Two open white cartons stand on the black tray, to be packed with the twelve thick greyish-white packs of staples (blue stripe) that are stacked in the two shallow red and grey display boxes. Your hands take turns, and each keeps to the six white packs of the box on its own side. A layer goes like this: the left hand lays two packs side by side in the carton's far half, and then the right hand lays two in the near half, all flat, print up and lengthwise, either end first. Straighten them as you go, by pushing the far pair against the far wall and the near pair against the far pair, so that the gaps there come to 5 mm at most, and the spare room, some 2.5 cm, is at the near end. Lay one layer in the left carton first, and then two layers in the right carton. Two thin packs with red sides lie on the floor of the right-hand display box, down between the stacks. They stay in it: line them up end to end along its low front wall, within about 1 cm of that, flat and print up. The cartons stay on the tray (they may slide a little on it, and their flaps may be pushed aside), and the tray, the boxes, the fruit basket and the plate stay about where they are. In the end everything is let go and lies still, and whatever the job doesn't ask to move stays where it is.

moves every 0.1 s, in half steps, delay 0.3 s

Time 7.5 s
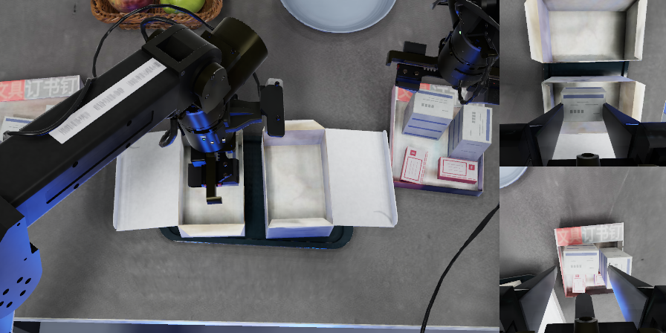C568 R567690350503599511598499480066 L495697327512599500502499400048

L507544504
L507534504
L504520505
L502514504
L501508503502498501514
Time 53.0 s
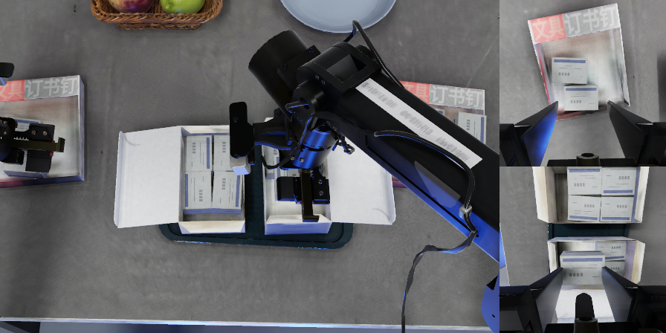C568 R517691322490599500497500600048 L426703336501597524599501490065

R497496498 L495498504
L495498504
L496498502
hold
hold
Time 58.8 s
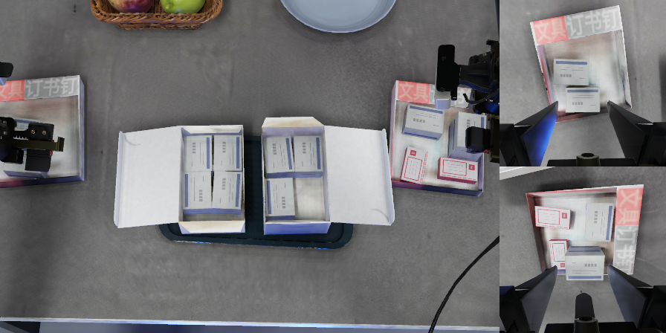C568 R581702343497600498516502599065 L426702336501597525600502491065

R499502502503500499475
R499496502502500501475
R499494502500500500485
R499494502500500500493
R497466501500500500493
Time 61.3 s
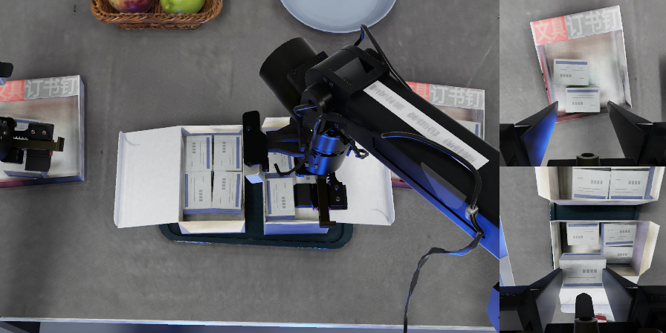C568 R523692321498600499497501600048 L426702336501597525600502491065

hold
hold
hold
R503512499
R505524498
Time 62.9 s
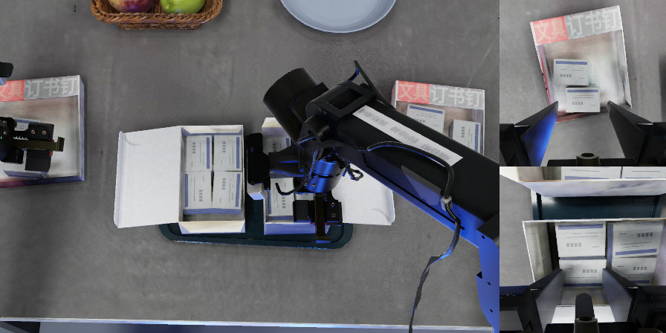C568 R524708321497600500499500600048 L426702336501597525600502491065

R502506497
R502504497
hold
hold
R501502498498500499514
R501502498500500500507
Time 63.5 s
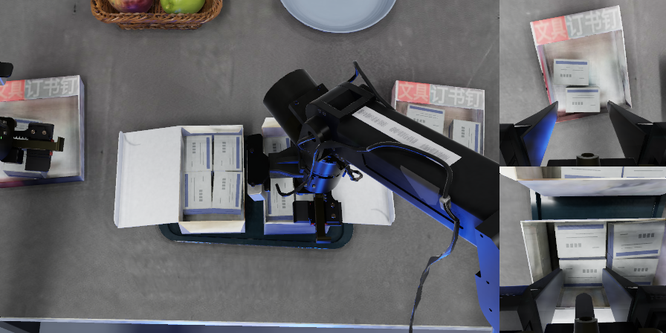C568 R524708321497600500498500600048 L426702336501597525600502491065

R500480500 L499522502493500501500
R500460500 L497542501486500501500
R498462496497500501500 L497546501487500502500
R494476490494500499500 L498534503
R487490474483500497460 L499518506
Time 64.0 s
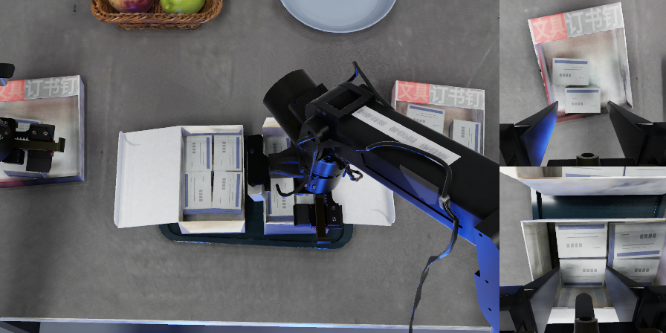C568 R524706321498600500498500600055 L425707336500598521600502491065

R478496462475500500460 L501512503
R477500455470500499460 L501504503500500500475
R479500456473500499478 L500500500500500500475
R486508469480500498494 L500500500500500500485
R490516481489502499500 L500500500500500500493
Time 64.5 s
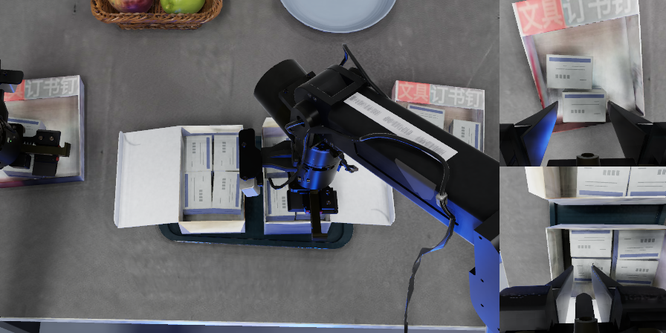C568 R521703316499599488497512599006 L425711336500598519600502491055

R494520494 L500500500500500500493
R496518500 L500500500500500500493
R496512507
R497504514
R496500519
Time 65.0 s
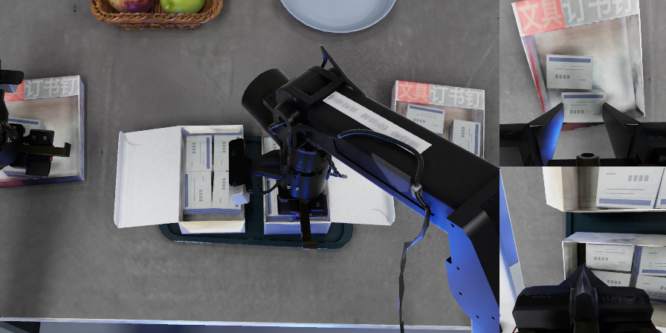C568 R520706313500598480498520598000 L425711336500598519600502491048

R498500515
R498500508
R500500504
hold
hold
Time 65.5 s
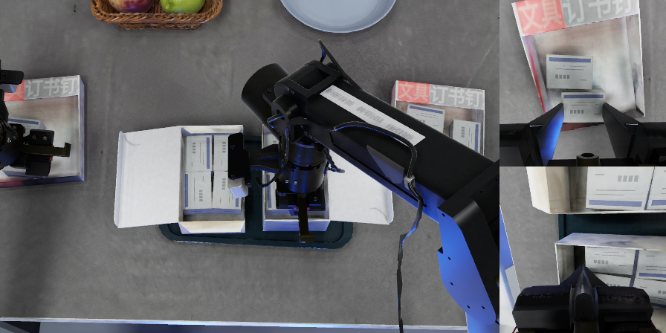C568 R519707315499598479498521598000 L425711336500598519600502491048

R500472500 L502476501
R499442497 L502452501
R509418500500508500500 L518414501500508500490
R519408504501516498500 L534396496500514500490
R544440523505544496540 L567414492498528499490
R567474540507568495540 L589440489496540500490
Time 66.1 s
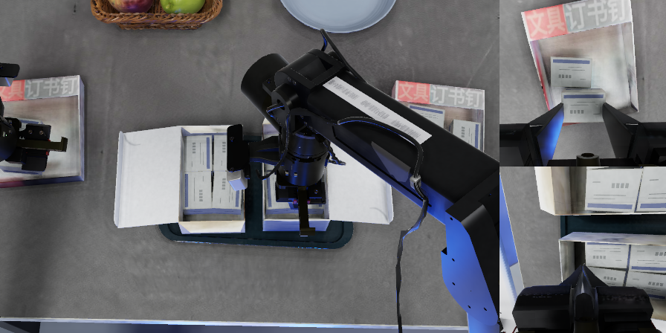C568 R519699316499598480499520598000 L426702337500598520599502490048

R591496563511596493540 L623474487496554500490
R600498575516612493536 L642492489497562501490
R605496583518620492523 L657502490497568498490
R606496585518622492510 L659500491498570499490
R604498584518622492500 L661500492498572499490
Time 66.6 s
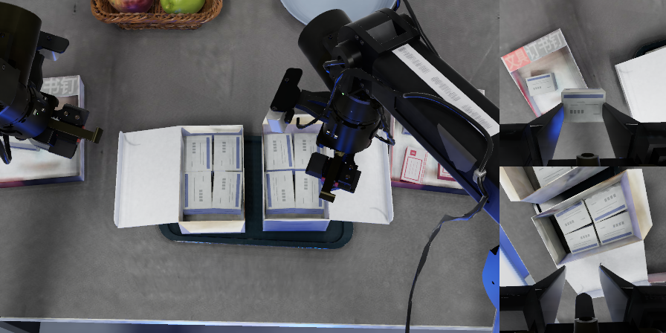C568 R536692326494599488552513584055 L449689335506598519590503457048

R605500583518620492500 L660502490498572499490
R591516575516606493500 L658502489498572499490
R578534565515590494500 L659502487498572499490
R550546542511560497500 L653502486496570500490
R529548526508538498500 L642504484496566500490
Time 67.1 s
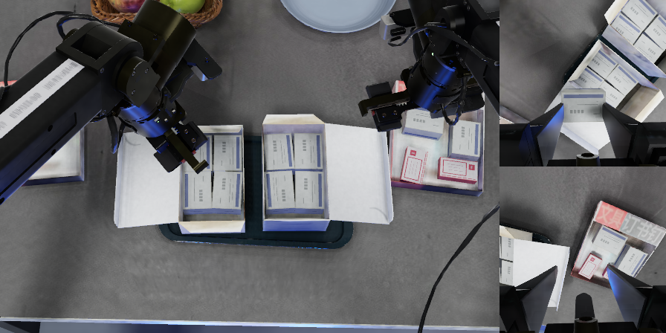C568 R560693344498600506600501509065 L487689334515598513552503415048

R510534515504518498500 L613514484495556502490
R506518510504508498500 L590520484496546502490
R503504506 L554522487496530502490
R504500505 L533520487495520502490
R504498505 L514512492495510502490
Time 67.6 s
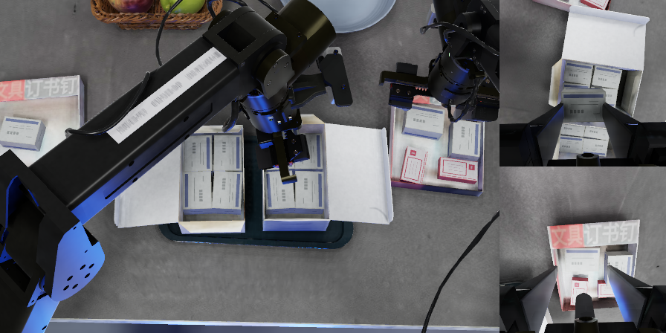C568 R567702349502600509598500482065 L519690333519598505508503400048

R504498505 L507510492496504500490
R502498504 L503506490
R503500502 L504504493
L506500494
L506500494
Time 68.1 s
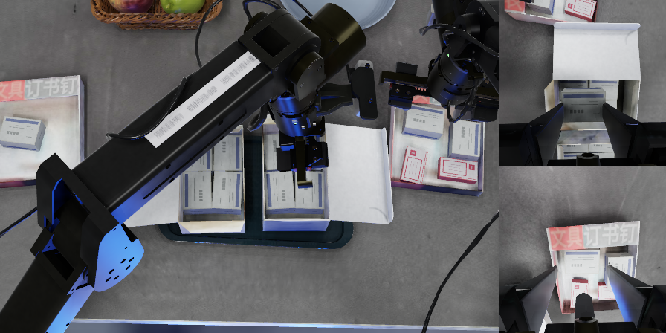C568 R567702350502599510598500481065 L522693332518598502500502400048

L505498496
L504500498
hold
hold
hold
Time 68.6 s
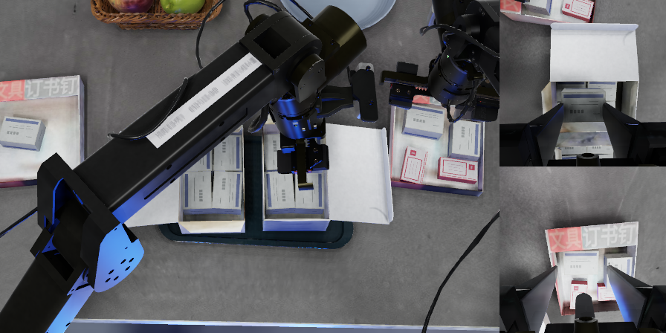C568 R567702350503599510598499481065 L523693331519598501500501400048

L502500501
L503500502
L503514502
L503528502
L503540502
L502546504
L502538504
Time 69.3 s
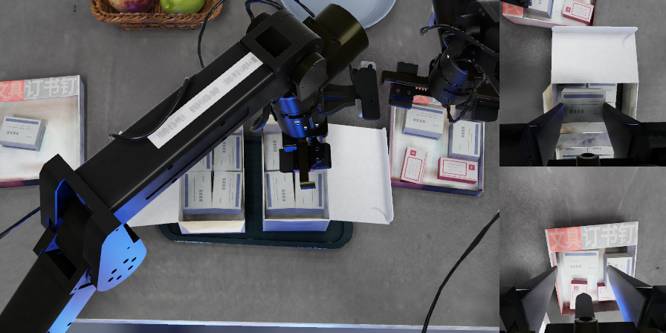C568 R567702350503599510598499481065 L523694332519598501500501400048

L508524507
L509510505
L507506504
L505502503500500500514
L502502501500500500507
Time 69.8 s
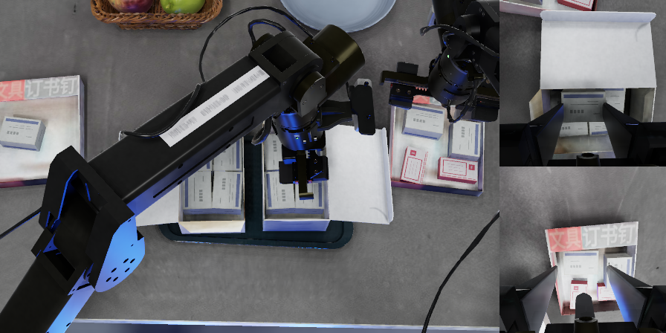C568 R567702350503599510598499481065 L524703332519598500499500400048

L497472501
L493442501499498502500
L471442502499488502500
L446468502495480504500
L415488512497466505511
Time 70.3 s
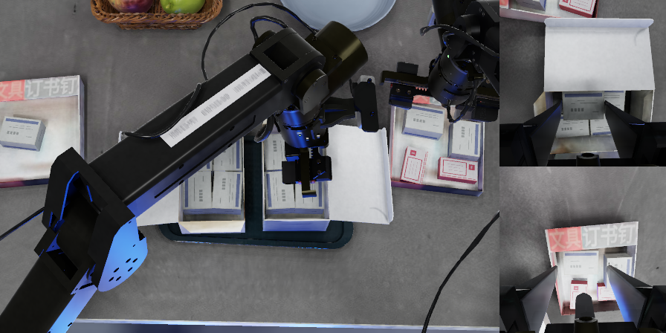C568 R567702350503599510598499481065 L525696333520598502499502400055

L398492522501456503511
L373494529503444502507
L357498534503438502500
L344498536503434502500
L342498535502432504500
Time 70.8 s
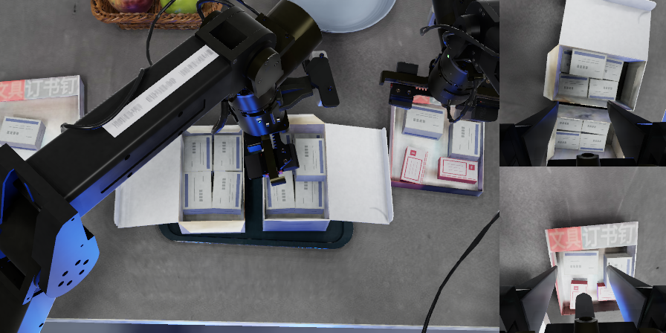C568 R567702350503599510598499481065 L505693333516599503525498403065

L342498532502432504500
L341498529501432503500
L338498530500432504500
L339498528500432504500
L344498524501436507500
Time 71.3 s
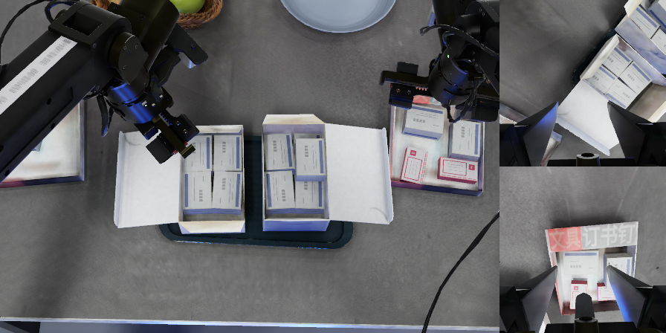C568 R567702350503599510598499481065 L468692340511599509571499429065

L349498523501438507500
L373510518500448504500
L394522513500456504500
L428542510500470504500
L448554507500478504500
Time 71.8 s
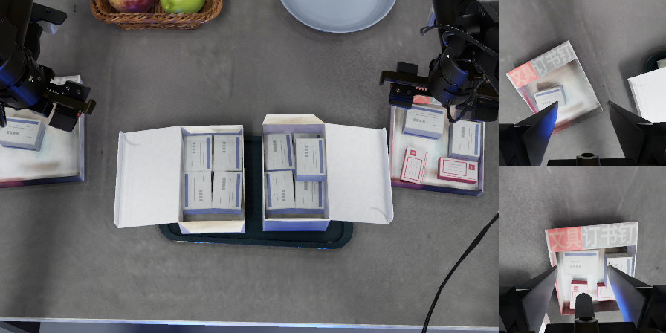C568 R567702350503599510598499481065 L433692346504599512596500472065

L471546507500488504500
L483534506501494503500
L491516504
L492508502
L493502501
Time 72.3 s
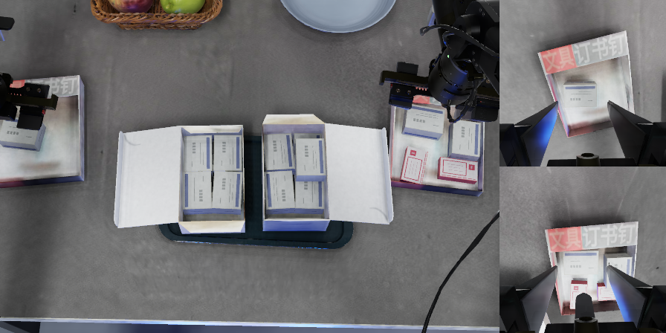C568 R567702350503599510598499481065 L423701347501599512599501486065

L494502499
L494502499
L493502501
L495502502
L496502500
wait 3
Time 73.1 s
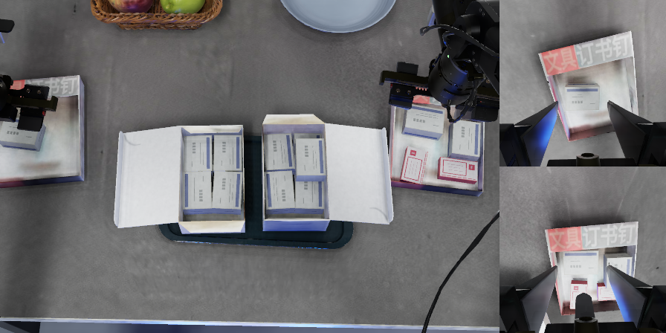C568 R567702350503599510598499481065 L422702347501599512599501486065

hold
L500520500
L498542499
L498546499
L499536502
L500518504
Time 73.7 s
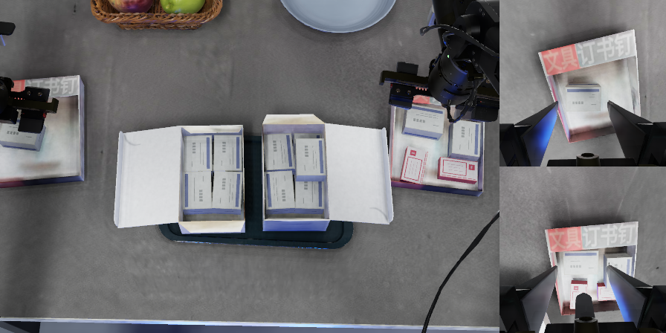C568 R567702350503599510598499481065 L422706347500599512599501487065

L501510503
L501502503502500501475
L500498500499500502475
L500498500500500500485
L503498499500500500493
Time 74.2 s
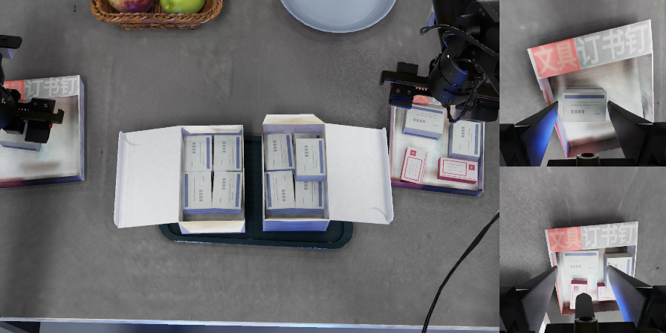C568 R567702350503599510598499481065 L422711347500599512599502487056

L503474499500500500493
L503450499500500500493
L521412500500508500490
L537392496500516500490
L571410485500532500490
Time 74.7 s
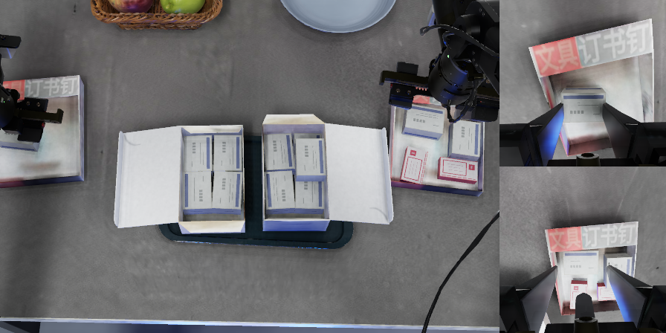C568 R567702350503599510598499481065 L422708347500599511599502487048

L593436477498542499490
L626470473496558500490
L647486473498566499490
L659494471499572497490
L660496473499572497490
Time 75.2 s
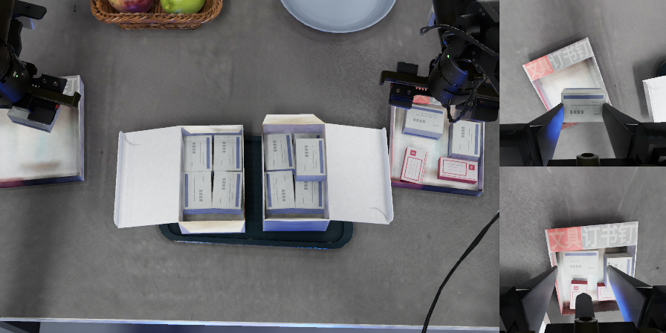C568 R567702350503599510598499481065 L439690345502599512593503463048

L659498475498574499490
L660498473498574499490
L657498470498574499490
L657498467497574498490
L641502470497568498490
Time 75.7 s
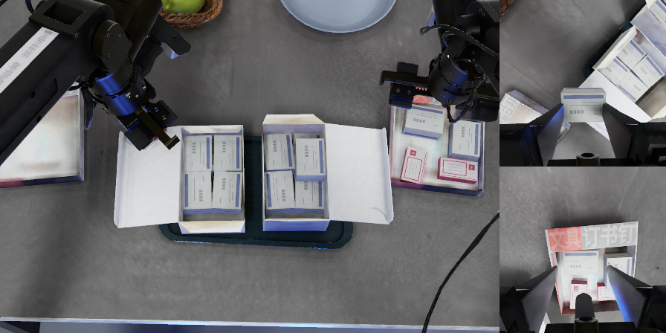C568 R567702350503599510598499481065 L477690339508599509557503418048

L628506469496562500490
L594510475496548500490
L570516478496538500490
L537514484496522500490
L519510488497512501490
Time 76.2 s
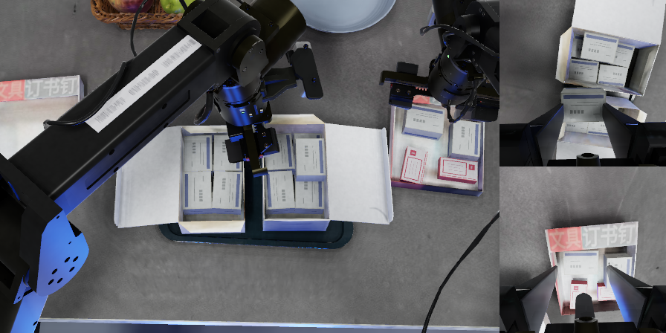C568 R567702350503599510598499481065 L510691334512599504510503401048

L509502492497506501490
L506500494
L503500495
L501500494
L501500494
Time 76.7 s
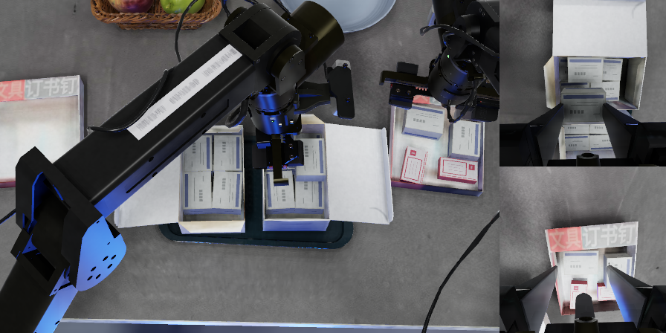C568 R567702350503599510598499481065 L514693333511599502501502400048

L501502494
L503500495
L503500495
L502500497
hold
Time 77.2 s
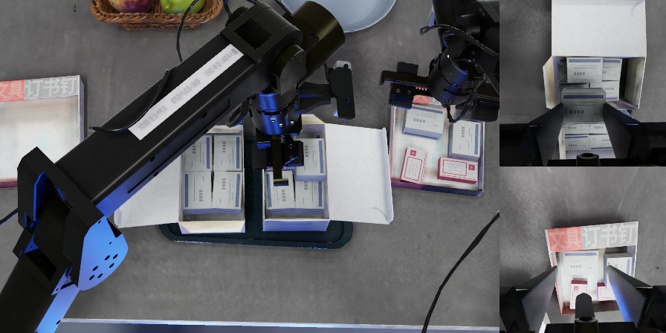C568 R567702350503599510598499481065 L514693333511599501500501400048

hold
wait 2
L500510500
L500520500
L501530503
L502534504
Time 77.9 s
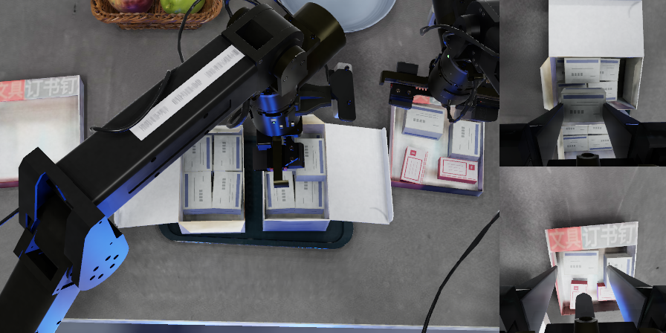C568 R567702350503599510598499481065 L514694332511599500500500400048

L504532505
L503526506
L502512505
L500504504
L500502504
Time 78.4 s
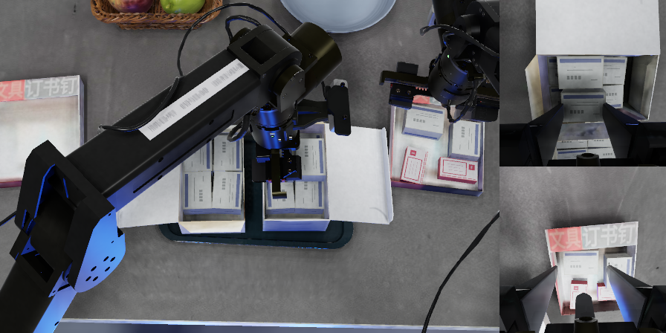C568 R567702350503599510598499481065 L514703331510599500499500400048

L500500504
hold
L500500504
hold
hold
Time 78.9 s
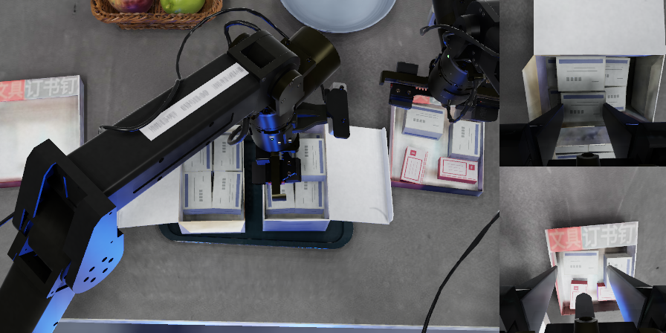C568 R567702350503599510598499481065 L514703331511599500499500400048

hold
hold
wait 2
L499500502500500500514
L499498502500500500507
R497520501 L500482500
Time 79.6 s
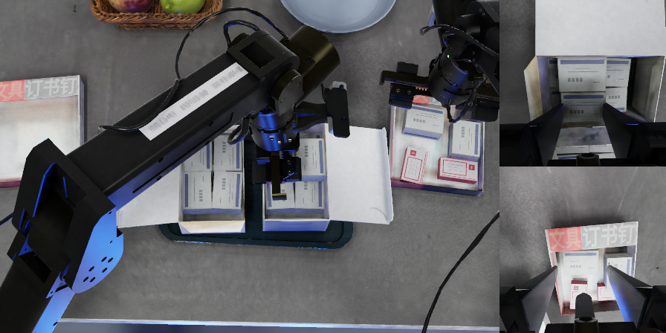C568 R567702350503599510598499481065 L514703332512599500499501400048

R496540500 L499466497
R496546500 L502470492
R496540502 L504484484
R497524505 L512494470498500503460
R496514502 L520496461500500504460
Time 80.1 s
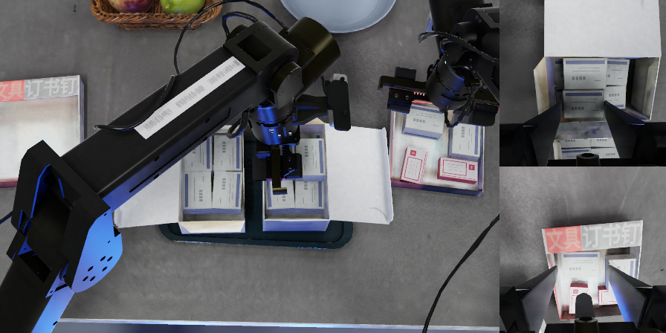C568 R567708349503599510598499481065 L514699332512599501500501400055

R498508496500500500475 L523496456500500504460
R496506491498500499475 L524496458500498504478
R497502494500500500485 L515506474498498503494
R496500495500500500493 L507516483
R497500498500500500493 L500522496
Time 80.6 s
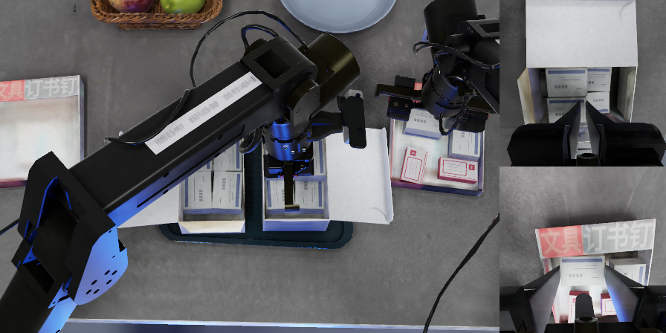C568 R567710349503599511598499481048 L518699325510600501499501400000

R497500498500500500493 L501522503
L502514517
L499510530
L498504529
L495504520
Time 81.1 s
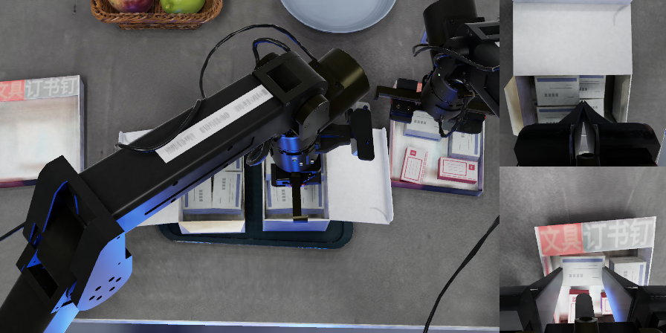C568 R567710349503599511598499481048 L520702326509600501500501400000

L497504505
L499504502
hold
hold
R500478500 L500474500
